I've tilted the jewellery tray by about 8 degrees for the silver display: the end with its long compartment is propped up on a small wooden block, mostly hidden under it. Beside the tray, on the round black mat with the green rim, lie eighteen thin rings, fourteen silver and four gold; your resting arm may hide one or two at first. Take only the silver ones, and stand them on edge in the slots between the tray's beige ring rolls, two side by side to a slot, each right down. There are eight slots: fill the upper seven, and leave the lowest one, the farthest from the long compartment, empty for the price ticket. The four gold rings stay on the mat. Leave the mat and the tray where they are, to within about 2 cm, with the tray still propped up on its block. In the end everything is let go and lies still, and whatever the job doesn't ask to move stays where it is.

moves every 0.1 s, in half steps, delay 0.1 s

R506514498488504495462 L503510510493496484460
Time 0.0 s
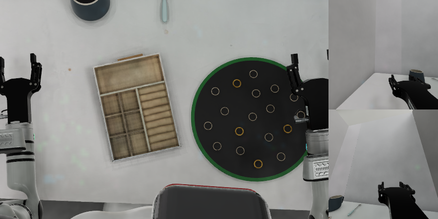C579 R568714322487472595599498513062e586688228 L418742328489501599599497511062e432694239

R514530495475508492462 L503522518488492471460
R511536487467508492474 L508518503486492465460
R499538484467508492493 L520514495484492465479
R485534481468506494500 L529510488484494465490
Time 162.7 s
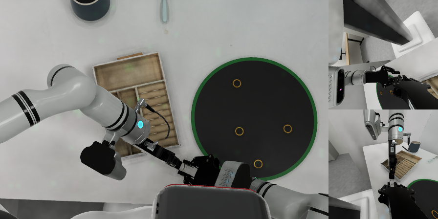C579 R507756271435570531543500590018e607677227 L504753272561573470435568534010e417677270

L506506500
L506504498
L508508497
L506508500
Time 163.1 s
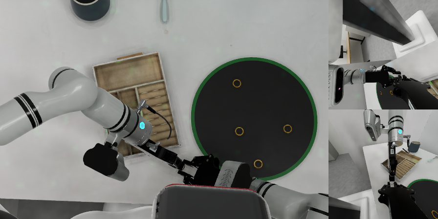C579 R507756271435570531543500590018e607677227 L506754271562572470435569531010e418678270

L502504502
hold
hold
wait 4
L500500502500500500490
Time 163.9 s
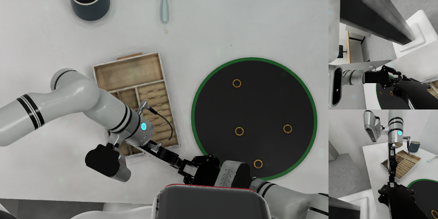C579 R508756271435570531543500590018e607677227 L506755271563572470435569531010e418679270

L502502502500500500490
hold
hold
hold
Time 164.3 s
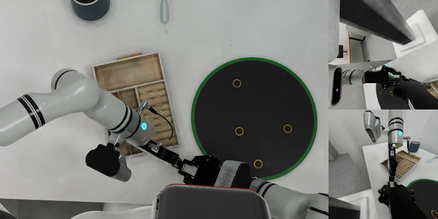C579 R508756271435570531543500590018e607677227 L506755271563572470435569531001e418679270

hold
R500498500500500500514 L500500500
R500498500500500500506 L500498500
R522494499498500494500 L490494505507510510499
R544494499493500488500 L481492511513522519499
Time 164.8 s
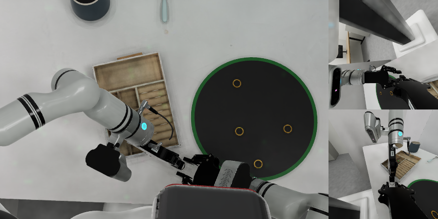C579 R508756271436570531543500590025e608676227 L506755272561573470434568533001e419678271

R555490510493502486500 L479490519519528521499
R555488518493502484500 L479490521519528521499
R550486523493500484500 L481490521519528521499
R548484527493500484500 L484490523519528521499
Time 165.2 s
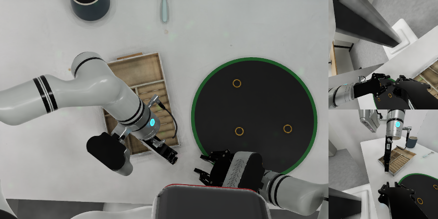C579 R518754273443578527544501590024e613671233 L502753275544585470433553552001e424672281

R546482529493500484500 L488492525521528521499
R546482531495500484500e517448569 L492492527521528519499
R544482533495500486500e513444571 L494492524519530517499
R546482533495498484500 L494494526519528517499
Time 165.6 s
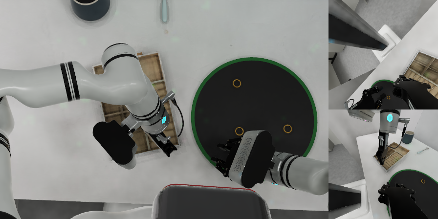C579 R527750279451584523544501590024e616662246 L499752280525594476439535571001e432666289

R540484529493500484500 L496498526521528517499e547490517
R534484530493500484500 L498500526523528515499e547492513
R530486526493500484500 L500504524523528515499
R528488524493500484500 L500506524523528515499
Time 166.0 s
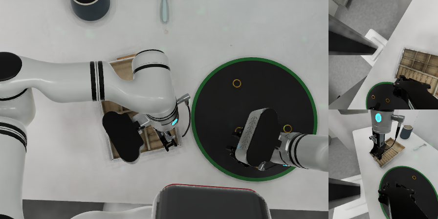C579 R534747284461590518543500590024e616653258 L497752286510599488452516586001e442663293

R521492517493500486500 L501508520525528512499
R517492517495500486500 L503512516525526512499
R515494513495500486500 L505512508521524511499
R511494511495502488500 L504512502519520509499
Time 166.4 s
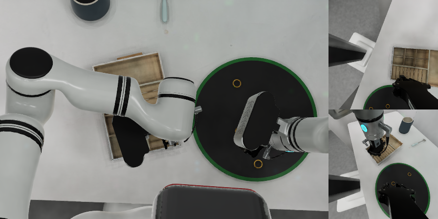C579 R538745288470594514543500590024e613647265 L497754291500600505468495595001e451662294

R504496504496502494500 L502506498510512503499
R502496506 L504506496504506502499
R507496508498500496500 L500510500506504502499
R507496508 L500508498
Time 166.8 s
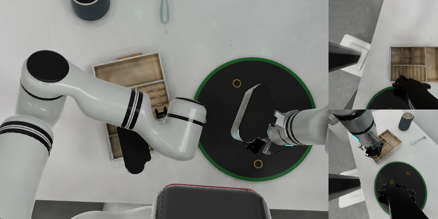C579 R540745289474596512543501590024e610645269 L497756291497599513476487596001e455663293

R507496508 L502508496
R511496507 L500512498
R509496509 L500510496498500502499
R502498504 L500504496
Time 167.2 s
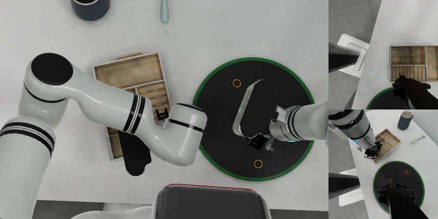C579 R541744290475596511543500590024e610643269 L497758292497599514477486596001e456664293

L500502494
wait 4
L500502498
hold
L500504502
L500504502
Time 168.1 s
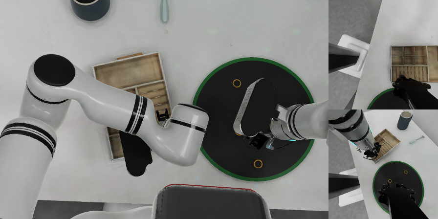C579 R541744291475596512544500590024e610643270 L497759291496599514478486596001e456664292

L500504500
L500506500
L500506502
L502506504
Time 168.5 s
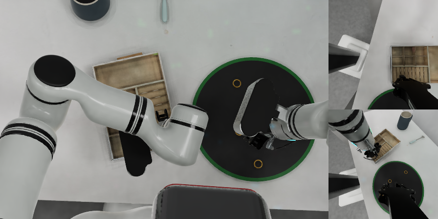C579 R541744291475596512544500590024e610643270 L497759291496599513478486596001e456664292

L502506504
L502504504
L502504504e502492504
L502504504
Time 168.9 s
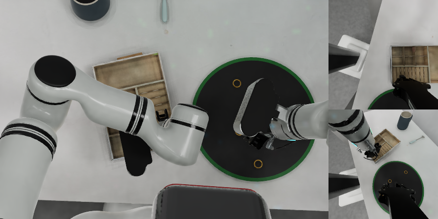C579 R541744291475596512544500590024e610643270 L497759291496599513478486597001e457664292

L502504504
L502504504
L502504504
L502504504
L502504504
L502504504
L502504504
L502504504
L502504504
L502498502
L504494502
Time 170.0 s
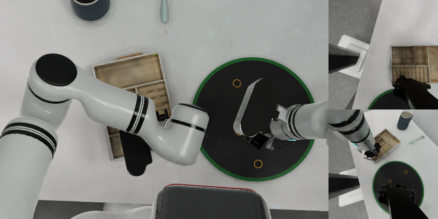C579 R541744291475596512544500590024e610643270 L497759291496599513478486597001e457664292

L502494502
L502496504
L500500506
L500502506
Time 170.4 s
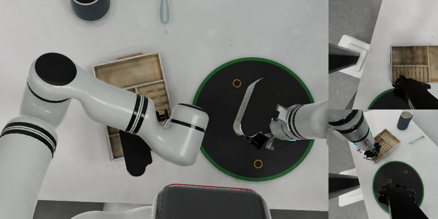C579 R541744291475596512544500590024e610643270 L497759291496599513478486597001e457663293

L502502504
L502504504
L502506502
L502506502
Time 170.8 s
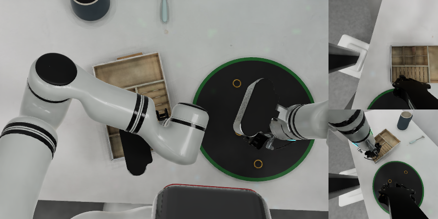C579 R541744291475596512544500590024e610643270 L497760291496599513478486596001e457663293

hold
Le502492504
Le502492504
L502498502
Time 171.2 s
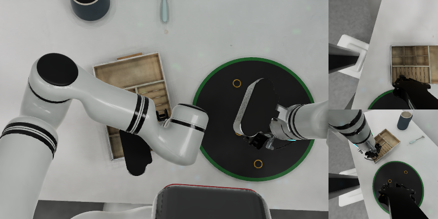C579 R541744291475596512544500590024e610643270 L497760291496599513478486597001e457663293

hold
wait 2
L500504502
L500510504
L498514504
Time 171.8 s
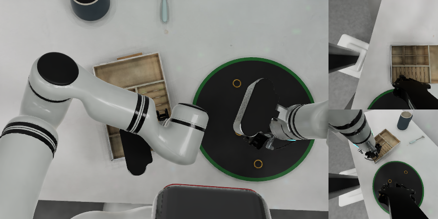C579 R541744291475596512544500590024e610643270 L498761291497599513478486596001e457663293

L498512502
L498506500
hold
hold
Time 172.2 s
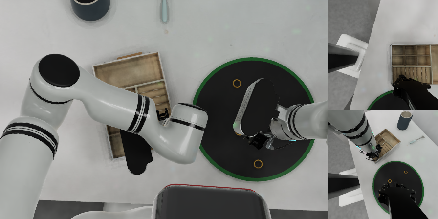C579 R541744291475596512544500590024e610643270 L497762292497599513477486596001e458664292

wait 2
L500498498500502500514
L500494498500500500509
L500474496500500500506
L502458496
L488444503
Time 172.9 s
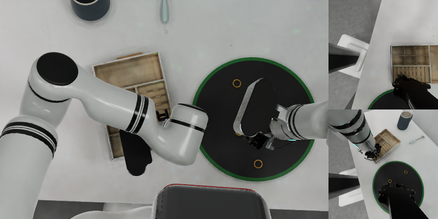C579 R541744291475596512544500590024e610643270 L498759291497599513478486597010e457662293

L475438512
L455446523
L446454528
L446470526
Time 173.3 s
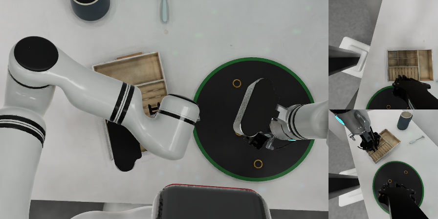C579 R541744291475596512544500590024e610643270 L492748293497599513479486597010e451656297

L457482521
L469488512
L476492508e470500498
L480494507e474502496
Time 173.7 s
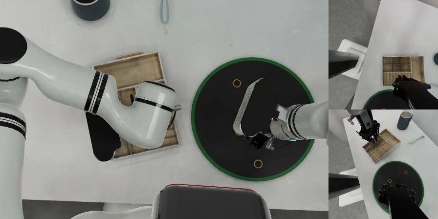C579 R541744291475596512544500590024e610643270 L485744296497599514478486597010e443652298

L482496507
L484496507
L486496505
L490498503
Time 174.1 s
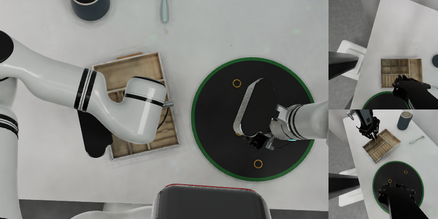C579 R541744291475596512544500590024e610643270 L481744298497599514478486597010e439652297

L492498503
L490498503
L492498501
hold
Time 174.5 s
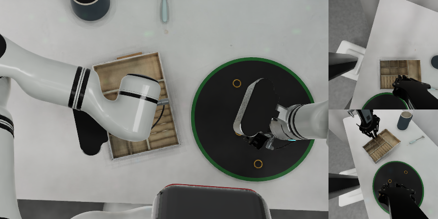C579 R541744291475596512544500590024e610643270 L479743299497599514478486597010e437651297

hold
hold
hold
hold
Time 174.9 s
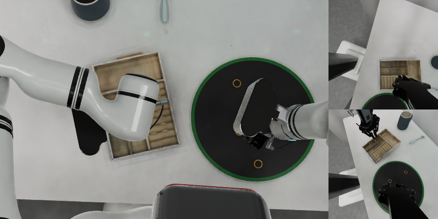C579 R541744291475596512544500590024e610643270 L479743299497599514478486597010e437651297

hold
hold
hold
hold
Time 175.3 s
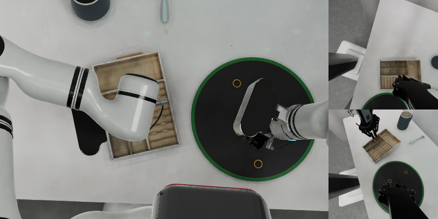C579 R541744291475596512544500590024e610643270 L479743299497599514478486597010e437651297

hold
hold
hold
hold
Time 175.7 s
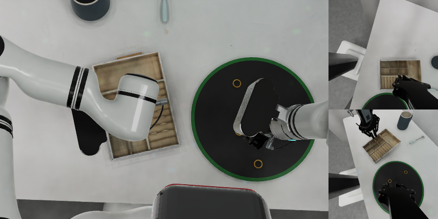C579 R541744291475596512544500590024e610643270 L479743299497599514478486597010e437651297

done
